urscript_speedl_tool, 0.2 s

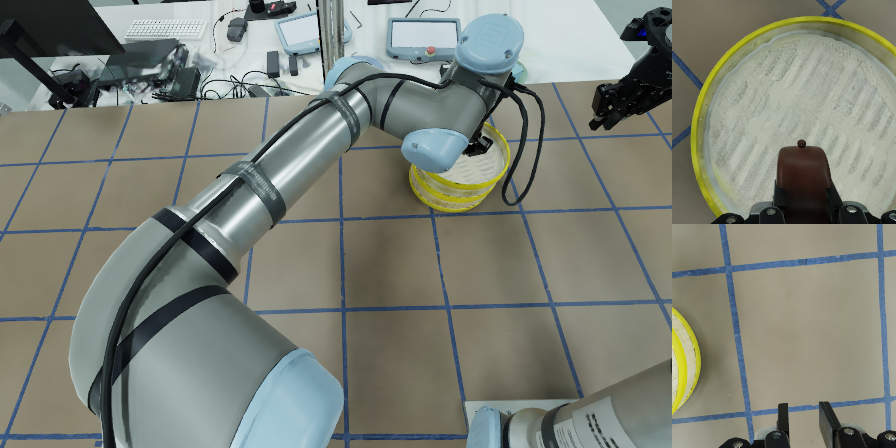R 544 479 441, 1 100 -1, 100 -1 -4, 26. L 243 527 423, 20 95 24, 77 0 -64, 28. Camera 693, -4 91 41, 100 5 0

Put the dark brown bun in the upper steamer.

speedl(in_tool([0.000, 0.000, 0.000, 0.00, 0.00, 0.00]), a=5) # right
rq_move(181) # right
speedl(in_tool([-0.026, -0.002, 0.069, 0.00, 0.00, 0.00]), a=5) # left
rq_move(254) # left
